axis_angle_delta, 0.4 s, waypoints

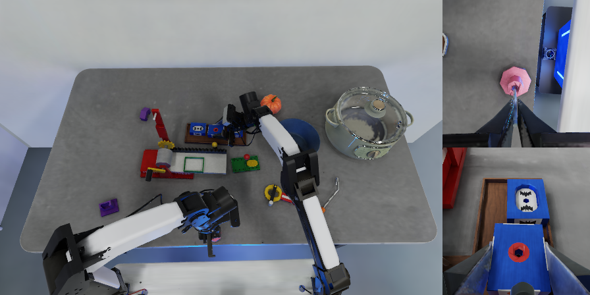R 541 8 29, 9 78 -61, 99 -11 1, 46. L 161 23 102, 3 -15 -99, -100 -8 -2, 3. Camera -2 3 914, 47 -1 -88, -3 -100 0

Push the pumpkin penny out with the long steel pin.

right position: 0.1 0.0 -0.4; rotation: 0.66 -0.61 -0.43 0.2; gripper: 0.0
left position: 0.0 -0.1 -0.7; rotation: 0.25 0.02 -0.97 0.3; gripper: 0.0
